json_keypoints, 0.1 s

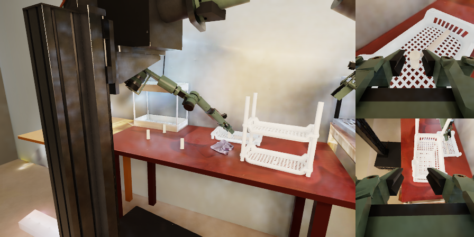R 342 -587 335, -5 60 -80, 100 7 -1, 46. L 631 -124 49, 56 -47 -68, -65 -76 -1, 32. Camera -568 -495 429, 82 51 -24, 53 -85 1
{"right": {"points": [347.5, -659.0, 430.8, 308.8, -588.9, 335.6, 374.5, -584.5, 334.8]}, "left": {"points": [563.7, -67.6, 130.5, 614.0, -144.3, 48.7, 648.1, -104.3, 49.1]}}

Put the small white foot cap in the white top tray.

{"right": {"points": [347.2, -659.2, 428.0, 308.4, -589.2, 332.6, 374.3, -584.8, 331.9]}, "left": {"points": [559.6, -66.5, 138.9, 609.3, -143.7, 57.1, 644.2, -102.7, 57.4]}}
